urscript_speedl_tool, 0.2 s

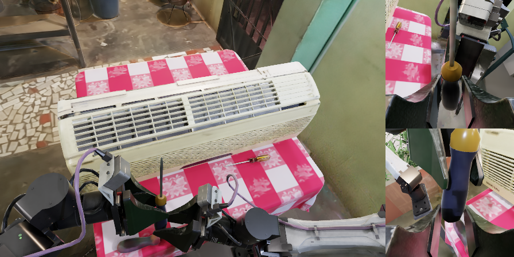R -9 548 122, -98 -9 15, 13 24 96, 32. L -11 491 144, 97 4 22, 22 -36 -91, 29. Camera 777, 9 81 58, 99 -11 0

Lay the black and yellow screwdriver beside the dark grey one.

speedl(in_tool([0.000, 0.000, 0.000, 0.00, 0.00, 0.00]), a=5) # right
rq_move(96) # right
speedl(in_tool([0.009, 0.005, 0.005, 0.00, 0.00, 0.00]), a=5) # left
rq_move(255) # left
